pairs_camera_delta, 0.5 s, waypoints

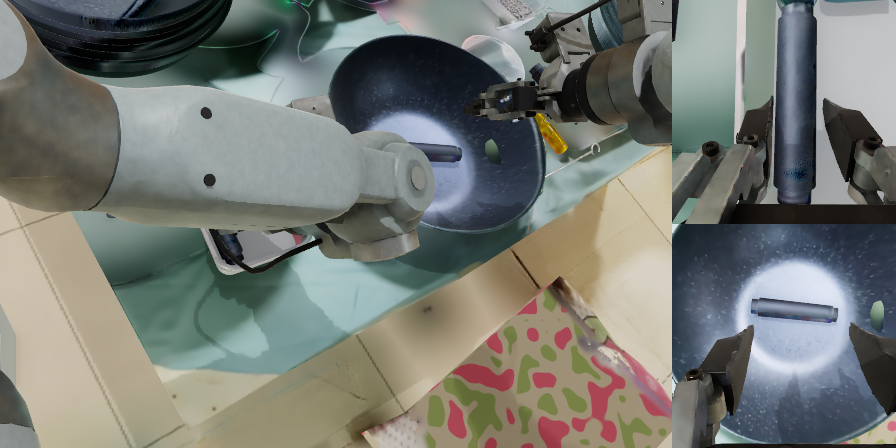R 186 -139 745, -37 -6 93, 93 -8 37, 59. L -143 -9 757, -59 8 80, 78 -21 59, 31. Camera 701, 30 -45 -84

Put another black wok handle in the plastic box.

R: position x=+0 y=+0 z=+0 grip=+1 | L: position x=+6 y=-15 z=-23 grip=-2
